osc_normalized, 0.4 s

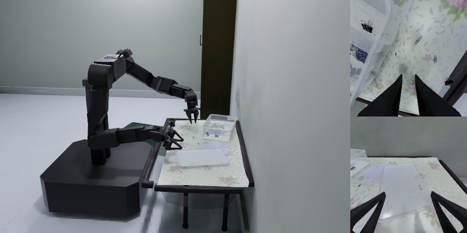R 438 -217 105, 93 1 -37, 2 -100 1, 99. L 479 199 78, 13 -16 -98, -93 -35 -7, 27. Camera 598 -1754 828, -12 93 -34, 99 12 0

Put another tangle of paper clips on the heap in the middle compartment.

[0.000, 0.000, 0.000, 0.000, 0.000, 0.000, -0.98, -0.199, -0.170, -0.133, -0.113, 0.033, 0.196, 0.45]
